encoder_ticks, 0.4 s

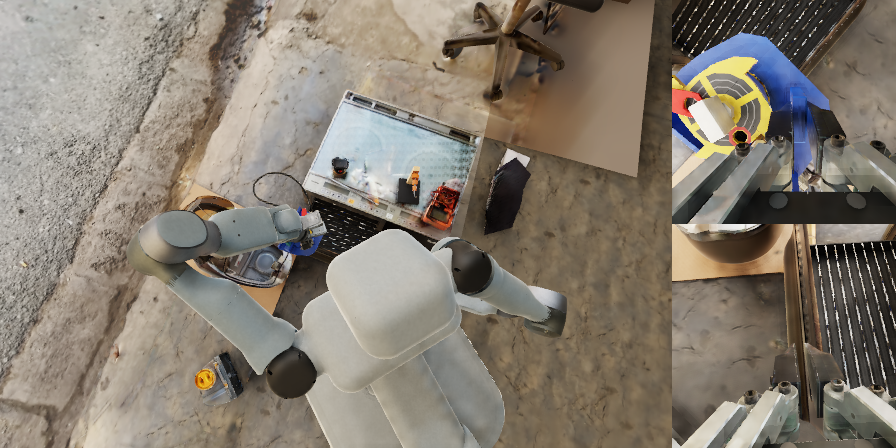R joints -113 57 6 128 0 -28 1, 182 -65 198, 52 40 -76, 62 -78 1, 8. L joints 126 74 -64 -117 -80 25 10, 310 28 301, -3 -19 -98, -98 18 -1, 10. Camera 23 89 1531, 23 -13 -96, -49 -87 0
764,2696,2120,3502,2052,1724,2060,8,3485,2889,1323,716,1139,2333,2159,10

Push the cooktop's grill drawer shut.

784,2706,2111,3457,2052,1754,2054,0,3460,2827,1402,713,1219,2282,2197,0
